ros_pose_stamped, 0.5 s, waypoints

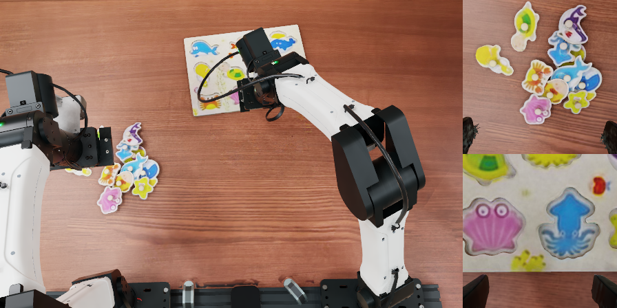R 437 -53 54, 33 2 -94, 10 -99 1, 72. L 266 299 169, 25 0 -97, 10 -99 2, 92. Camera 12 19 880, 33 0 -94, -2 -100 -1
right_pose: {position: {x: 0.4366, y: -0.0527, z: 0.0545}, orientation: {x: -0.984, y: -0.052, z: -0.170, w: 0.003}}
right_gripper: {position: 0.0718}
left_pose: {position: {x: 0.2663, y: 0.2986, z: 0.1692}, orientation: {x: 0.991, y: 0.052, z: 0.124, w: 0.004}}
left_gripper: {position: 0.0924}

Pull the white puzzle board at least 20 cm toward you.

right_pose: {position: {x: 0.4541, y: -0.0342, z: 0.0455}, orientation: {x: -0.994, y: -0.050, z: -0.092, w: 0.006}}
right_gripper: {position: 0.0711}
left_pose: {position: {x: 0.2722, y: 0.3011, z: 0.1769}, orientation: {x: 0.989, y: 0.051, z: 0.137, w: -0.003}}
